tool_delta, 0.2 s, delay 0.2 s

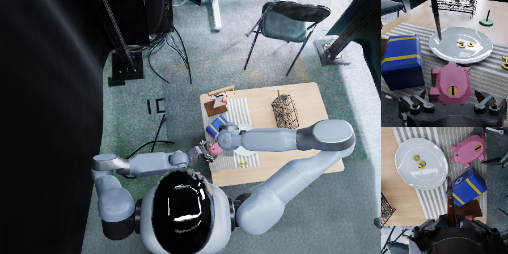R 209 1142 381, 15 86 48, -99 13 7, 18. L 154 1356 310, 67 65 36, 48 -1 -88, 93. Camera 1393, 1 95 31, 100 -1 0

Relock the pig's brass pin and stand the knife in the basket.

R428402535542493544482 L505500497500501500507
